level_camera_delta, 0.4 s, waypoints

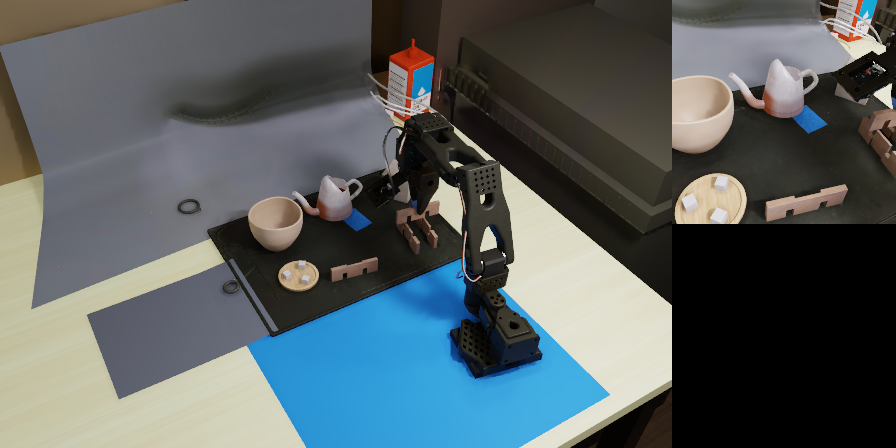R 124 700 845, 1 100 0, 36 -1 -93, 3. Camera 758, 0 66 75, 100 0 0

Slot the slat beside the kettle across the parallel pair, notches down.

R499501500499500500497
